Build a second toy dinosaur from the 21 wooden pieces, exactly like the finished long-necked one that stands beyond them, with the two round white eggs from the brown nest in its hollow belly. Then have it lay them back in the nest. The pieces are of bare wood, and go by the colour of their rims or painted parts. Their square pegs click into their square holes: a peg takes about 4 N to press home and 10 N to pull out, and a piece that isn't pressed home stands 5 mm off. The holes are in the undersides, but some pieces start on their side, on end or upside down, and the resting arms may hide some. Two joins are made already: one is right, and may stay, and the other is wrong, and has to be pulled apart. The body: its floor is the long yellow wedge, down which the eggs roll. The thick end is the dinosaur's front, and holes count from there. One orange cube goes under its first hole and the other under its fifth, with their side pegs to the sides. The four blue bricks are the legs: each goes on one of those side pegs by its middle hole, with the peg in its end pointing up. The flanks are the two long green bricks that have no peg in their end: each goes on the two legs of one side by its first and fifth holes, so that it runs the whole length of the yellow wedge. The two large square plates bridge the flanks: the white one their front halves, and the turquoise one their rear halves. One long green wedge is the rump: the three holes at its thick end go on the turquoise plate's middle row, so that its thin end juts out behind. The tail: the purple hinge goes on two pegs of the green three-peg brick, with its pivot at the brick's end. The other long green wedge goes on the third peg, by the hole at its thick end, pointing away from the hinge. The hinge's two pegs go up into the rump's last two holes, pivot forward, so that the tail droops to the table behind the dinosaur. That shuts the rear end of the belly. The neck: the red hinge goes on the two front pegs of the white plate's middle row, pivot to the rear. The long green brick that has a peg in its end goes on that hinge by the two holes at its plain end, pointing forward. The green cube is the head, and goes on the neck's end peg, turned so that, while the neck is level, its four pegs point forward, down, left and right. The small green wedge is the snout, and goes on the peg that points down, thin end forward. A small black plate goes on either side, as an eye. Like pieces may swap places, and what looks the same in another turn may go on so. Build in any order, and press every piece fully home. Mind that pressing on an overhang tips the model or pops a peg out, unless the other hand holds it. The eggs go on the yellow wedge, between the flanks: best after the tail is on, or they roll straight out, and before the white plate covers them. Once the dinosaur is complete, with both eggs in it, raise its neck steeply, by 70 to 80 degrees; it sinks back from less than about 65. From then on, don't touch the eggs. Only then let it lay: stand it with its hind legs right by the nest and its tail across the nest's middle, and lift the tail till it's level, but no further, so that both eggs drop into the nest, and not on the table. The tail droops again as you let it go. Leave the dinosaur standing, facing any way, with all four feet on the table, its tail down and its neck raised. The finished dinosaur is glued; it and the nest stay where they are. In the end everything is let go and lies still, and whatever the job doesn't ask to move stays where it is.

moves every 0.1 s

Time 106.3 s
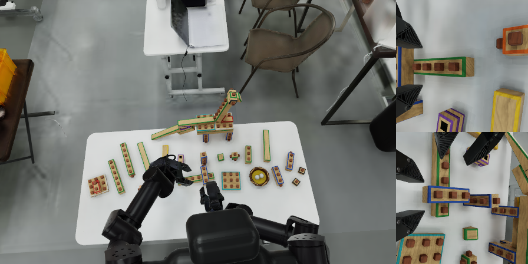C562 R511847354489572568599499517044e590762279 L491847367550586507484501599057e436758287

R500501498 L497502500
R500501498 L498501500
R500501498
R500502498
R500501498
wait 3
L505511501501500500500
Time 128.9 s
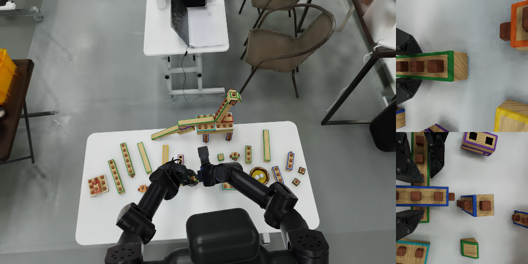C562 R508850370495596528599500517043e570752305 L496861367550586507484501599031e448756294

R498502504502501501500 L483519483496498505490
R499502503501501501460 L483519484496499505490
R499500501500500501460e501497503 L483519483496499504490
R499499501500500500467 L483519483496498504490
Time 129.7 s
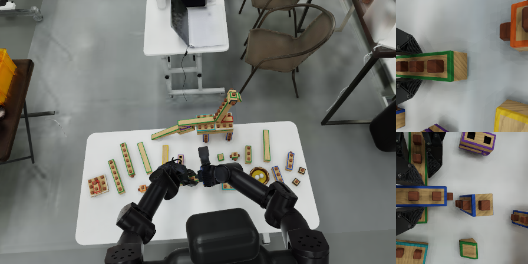C562 R508851370495596529599500516031e570751306 L496861367550586507484501599031e448756294

L498500498
R500500501500500500496
R500500501500500500492 L497500501
R500499501500500500492 L497500501
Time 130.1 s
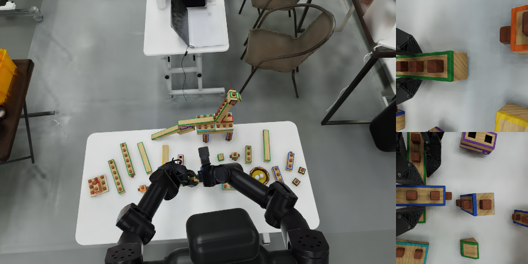C562 R508851370495596529599500516033e570751306 L496861366550586507484502599031e448757293

R499498501 L497500502
R500499501 L498500502
R500498502 L498500502
R500498502 L498500502
R500498502500500500469 L496503499
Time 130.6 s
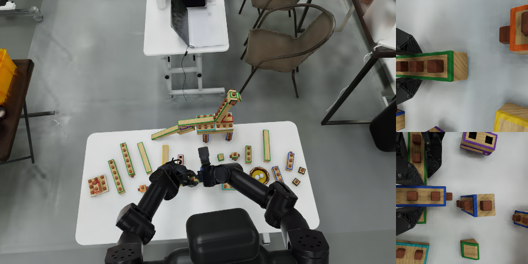C562 R508851370495596528599500516032e570751306 L496861366550586506484502599031e447757293

R499498502500500500469 L493506497499499502490
R499498502501500500470 L494505497
R499498502 L492507495
R499498502 L490509494
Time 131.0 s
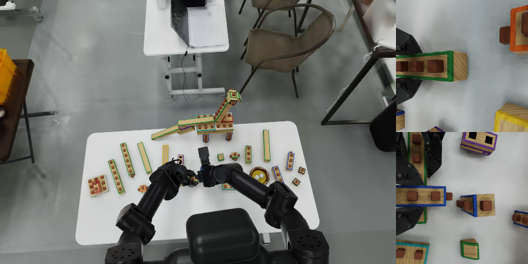C562 R508851370495596529599500516031e570751306 L496861366550586507484501599031e447757293

R499498502 L490510493498499502490
R499498502 L489511492498499503490
R500499502e502496505 L487513491497498504490
Re502495505 L486514490497498504490
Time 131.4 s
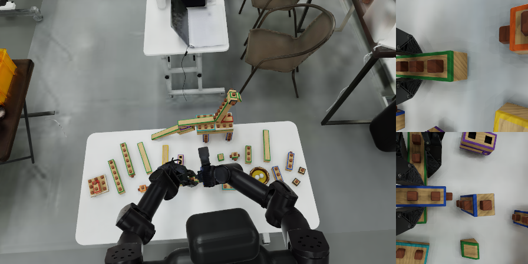C562 R508851370495596529599500516031e570751306 L496861366550586506484502599031e448757293

R500499501 L486514489497499504490
L486514489498499504490
L486514489498499504490
L486514489498499504490
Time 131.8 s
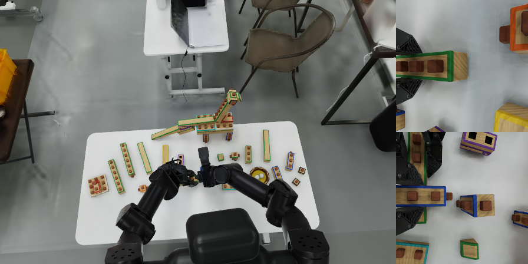C562 R508851370495596529599500516031e571751307 L496861366550586506484502599031e448757293

L486514489497498504490
L486514489497498504490
L486514489497499504490
L486514489497499504490
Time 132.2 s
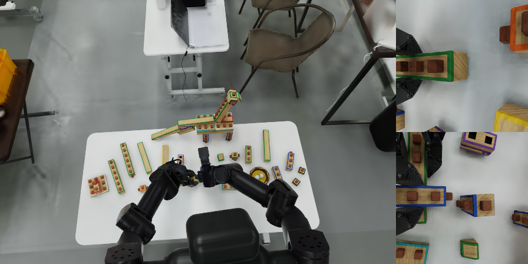C562 R508851370495596529599500516031e571751307 L496861366550586506484502599031e448757294

L486514489498499504490
L486514489498499504490
L486514489498499504490
L486514489497498504490
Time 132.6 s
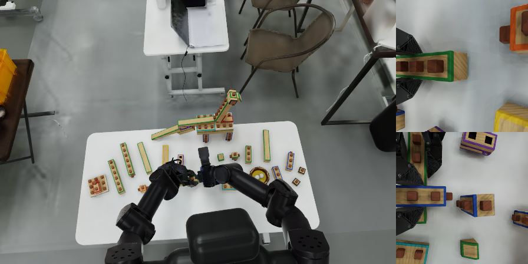C562 R508851370495596529599500516031e571751307 L496861366550586506484502599031e448757293

L486514489497498504490
R499498502 L486514489497499503490
R498497503 L486514489498499503490
R497496504 L486514489498498504490
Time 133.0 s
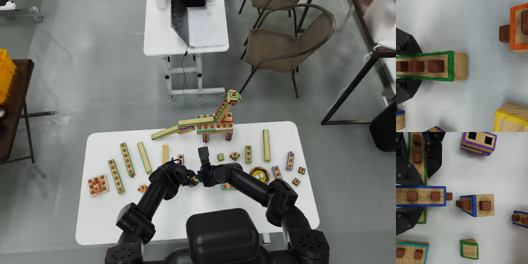C562 R508851370495596529599500517031e570750307 L496861367550586507484502599031e448756294

R496495505501500501490 L486514489497498504490
R495494506 L486514489497499504490
R495493506 L486514489497499504490
R494493507502501501490 L486514489497499504490
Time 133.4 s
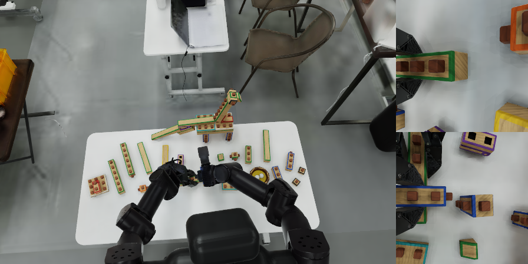C562 R508851370495596529599500517031e570750307 L496861367550586507484502599031e448757294

R494492507 L485514488497499504490
R494492507e502495505 L485514488498499504490
R493492507502500502490e503495505 L486514488498499504490
R497496506 L489514486497499503490
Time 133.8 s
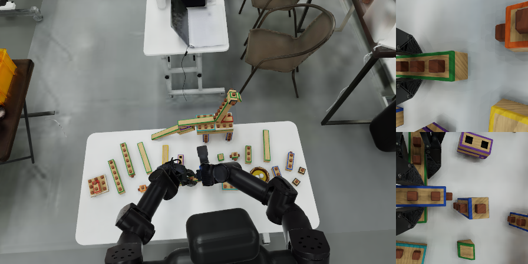C562 R506849371495595529599500517031e571749308 L495861367549587508483501599031e447757293

R498497505 L490514486497499503490
R498497505 L490514486497500503490
R498497505 L490514486497500503490
R498497505 L490514486496500503490
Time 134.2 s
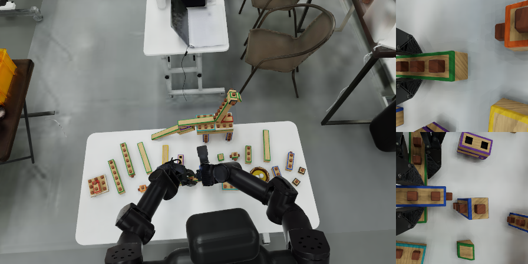C562 R506849371495595529599500517031e571749308 L495861367549587508483501599031e447757293

R498497505 L490514486496499503490
R498497505 L490514486497499503490
R498497504 L490514485497499503490
R498498504 L490514485497500503490
